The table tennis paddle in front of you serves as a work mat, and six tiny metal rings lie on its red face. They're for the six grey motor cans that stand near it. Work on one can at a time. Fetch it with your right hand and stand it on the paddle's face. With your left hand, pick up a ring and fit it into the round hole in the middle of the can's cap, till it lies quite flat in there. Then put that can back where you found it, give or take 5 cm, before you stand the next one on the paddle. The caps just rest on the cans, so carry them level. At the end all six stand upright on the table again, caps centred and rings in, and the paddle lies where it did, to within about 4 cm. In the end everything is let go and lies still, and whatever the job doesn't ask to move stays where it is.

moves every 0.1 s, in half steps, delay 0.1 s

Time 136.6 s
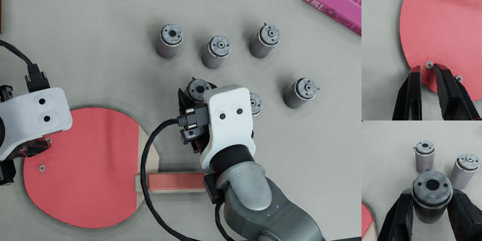C573 R533669309471541587595501531031e574643232 L490681291549586515529500404013e439623251

R500502500
R502500500
hold
hold
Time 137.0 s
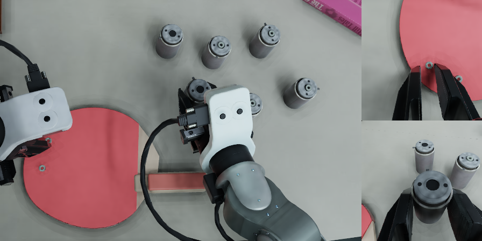C573 R534670309472541587595501531031e573643231 L490681291549586515529500404013e439623251

hold
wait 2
R500496502
R498496502
hold
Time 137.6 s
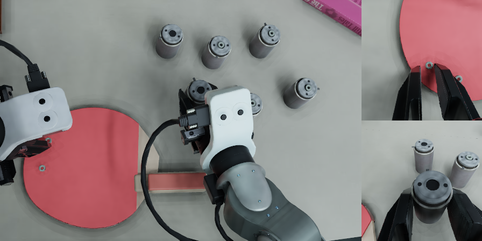C573 R533669309471541587595502530031e574643231 L490681291549586515529500404013e439623251

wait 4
R481498487500490500507 L500504498500500500495
R464498473500482500500 L500504498500500500495
R447500460500470500500 L500504498500500500495
R443504454498462498500 L500504494498500500495
R443504454498458498500 L500504494496500500495
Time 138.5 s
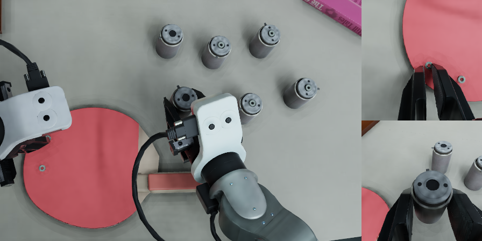C573 R526668304459540582590502544031e574643231 L490681292549586517530502405007e439624251

R445504456498458500500 L500504494496500502495
R447504458498460500500 L500490494496500502507
R449502460498462500500 L500478494
R455502463500466500500 L505466492
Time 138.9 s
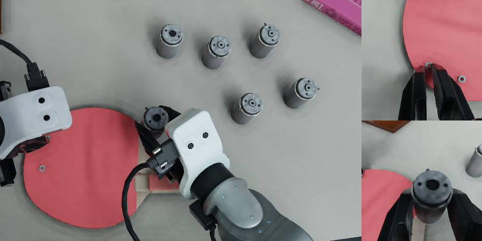C573 R516668297441540570577502564031e575641231 L489681291547587516530501405007e439623251

R458504465498470500500 L508456497
R464508467498474500500 L514454495
R466508469498478498500 L519456491
R472516474498482498500 L523460488
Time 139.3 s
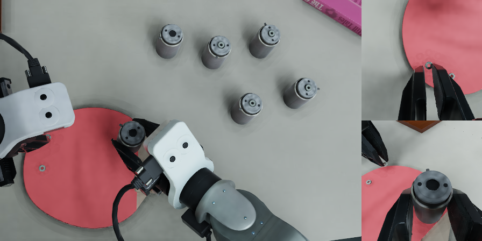C573 R510669292430540560566501575031e575641232 L491674290547587515530501405007e439620252

R474518478498486500500 L525462486
R483524485498492500500 L529466484
R495526492 L533468482
R498524496 L533468482
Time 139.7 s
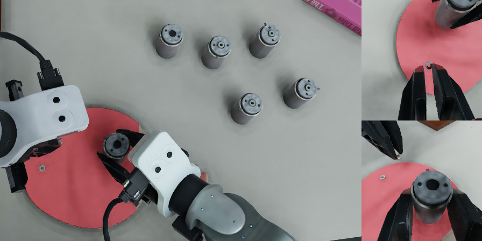C573 R506671290427539556561501579031e574642233 L495670288547587516530501405007e440618253

R500524496 L533468482
R500518496 L533470482
R502516494 L531472482
R500512494 L521478487
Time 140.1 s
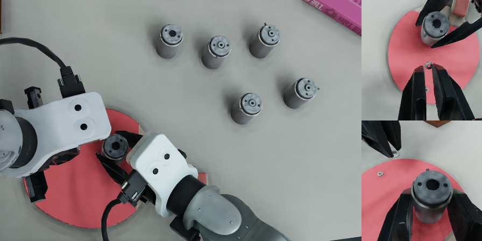C573 R506673290427539556561500579031e573643232 L501666285547587516530501405007e443617255

R500512494 L519480487
R498510496 L519482489
R500510496 L521484489
R500508494 L519486493
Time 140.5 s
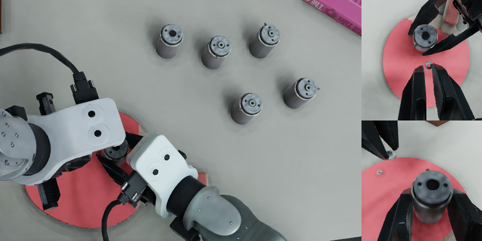C573 R506673290427539556561500579031e573644232 L504664283547587516530500405007e445617256

R500506496 L516488495
R500508494 L516488495
R500508494496498500514 L512494499
R500506494496498500514 L512498503
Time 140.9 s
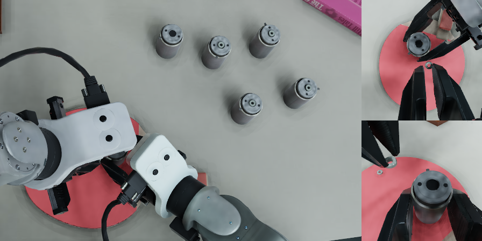C573 R506673290427539556561501579036e573644232 L506663282548587515530500405007e446617257

R500510496496500500509 L508500505
R502510496 L506500504
R502510496 L502498502
R502510496
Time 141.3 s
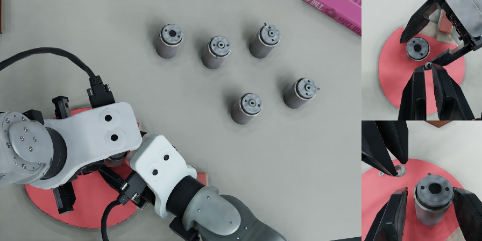C573 R506673290426539556560501580044e573644232 L507664283548586516530501405007e447617257

R502510496
R502510496
R502510496
R502510494
R502510496
R502508496
R502508496
R502508496
R502508496
R502508496
R502508496
R502508496
R500504496
R500504496
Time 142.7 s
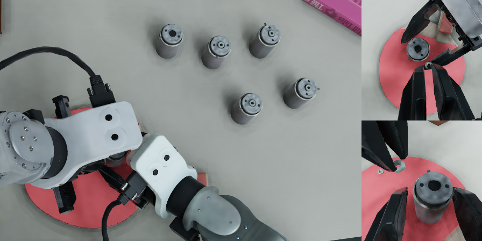C573 R506674289427540555561501579045e573644232 L507664283548586516530501405007e448617258

R500504496
R500504496
R500504496
R500504496
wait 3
L508506507
L513508509
L511510511
L505510512
L507510513
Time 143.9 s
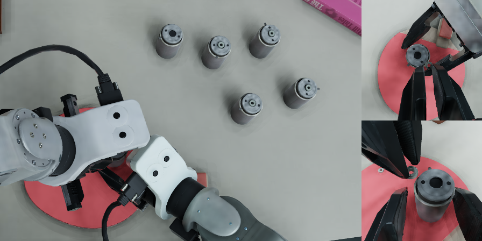C573 R506674289427540555561502579045e573644232 L509665284548586515530500405007e449618258

L507510511
L505510510
L501510510
L501508510
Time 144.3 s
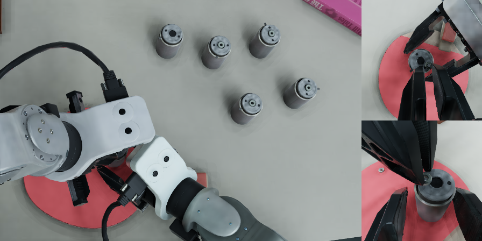C573 R506674289427540555561502580045e573644232 L511666285548586515530500405007e451618259

L499508508
L500506506
L500502504
hold
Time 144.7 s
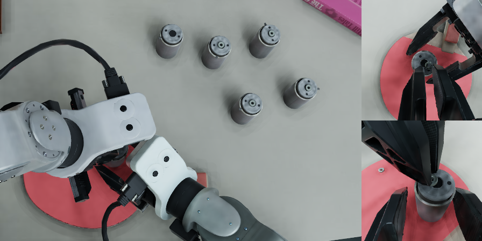C573 R506674289427540555561502580045e573644232 L511667286548586515530500405007e451619259

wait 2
L500504504
L499504508
L499504508
L500504506
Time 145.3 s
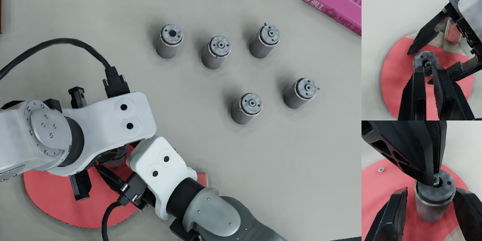C573 R506674289427540555561502580045e573644232 L511667287548586515530500405007e451619259

L500502504
L500502502
hold
hold
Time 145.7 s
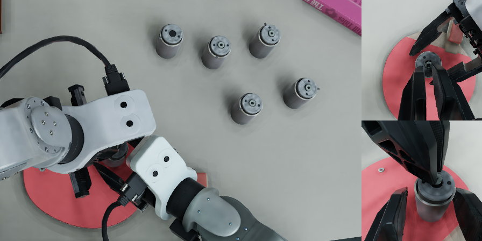C573 R506674289427540555561502580045e573644232 L511667287548586515530500405007e452619259

L500502500500500500514
L500502500500500500506
hold
hold
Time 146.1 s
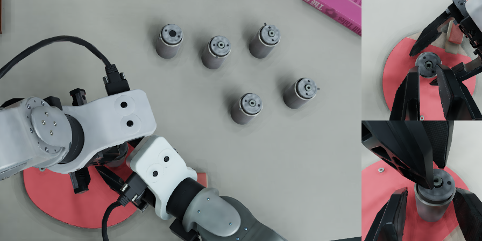C573 R506674289427540555561502580045e573644232 L511667287548586515530500405014e452619259

hold
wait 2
R500500500500500500495 L500496500
R500500500500500500495 L500490500
R500500500500500500494 L498488498
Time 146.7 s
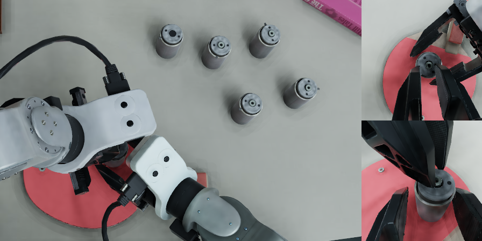C573 R506674289427540555561502580040e573644232 L511667287548586516530501405013e451619259

R500500500500500500494 L498488496
R500500500500500500494 L498490496500500498495
R500500500500500500494 L500494496500500498495
R500500500500498500494 L502496498
